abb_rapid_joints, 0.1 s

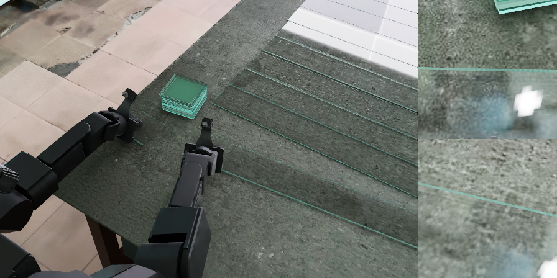R joints -43 -6 30 -37 -17 -1 25, 658 10 16, 75 30 -60, 37 -93 0, 8. L joints 30 -6 -3 57 6 -4 -35, 633 235 16, 79 -3 -61, -5 -100 -2, 10. Camera -83 -476 1055, 56 36 -75, 55 -84 0
T_ROB_R: MoveAbsJ [-42.6,-6.2,29.8,-37.0,-16.5,-1.1,24.5], vmax, fine, tool0;
T_ROB_R: g_MoveTo 8.4;
T_ROB_L: MoveAbsJ [30.2,-6.4,-3.2,56.9,5.9,-3.5,-34.6], vmax, fine, tool0;
T_ROB_L: g_MoveTo 9.5;

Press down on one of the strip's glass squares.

T_ROB_R: MoveAbsJ [-41.9,-5.8,29.8,-36.8,-16.5,-1.2,24.4], vmax, fine, tool0;
T_ROB_R: g_MoveTo 9.3;
T_ROB_L: MoveAbsJ [23.4,-4.2,-3.7,65.7,5.1,-1.2,-37.3], vmax, fine, tool0;
T_ROB_L: g_MoveTo 9.2;
